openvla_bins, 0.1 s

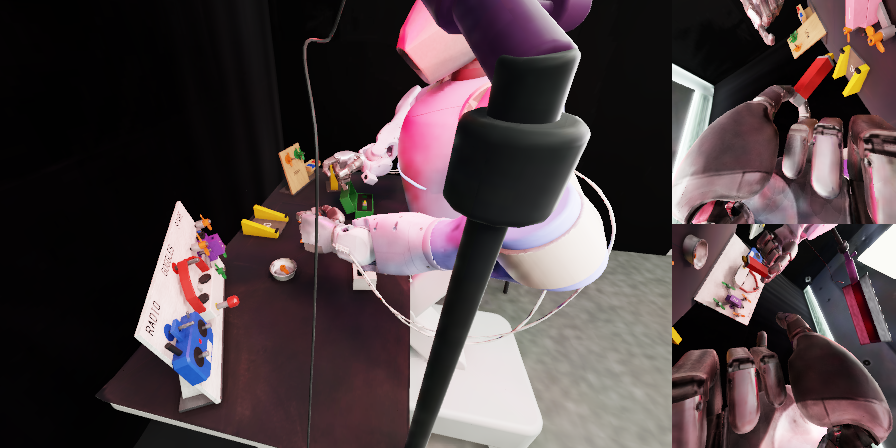R -3 -158 935, -32 64 -70, 93 6 -37, 29, tips -52 -69 199, -48 -106 199, -28 -75 101, -8 -76 93, 11 -84 84. L -55 -34 781, -8 -36 93, -93 36 5, 14, tips -44 84 192, -44 106 191, -28 79 96, -7 80 91, 13 87 82. Camera 597, 0 -83 -55

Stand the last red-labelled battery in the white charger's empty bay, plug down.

132 128 131 136 121 130 86 128 128 128 128 128 128 128 128 128 128 128 128 128 128 128 131 131 127 121 128 133 18 128 128 128 128 128 128 128 128 128 128 128 128 128 128 128
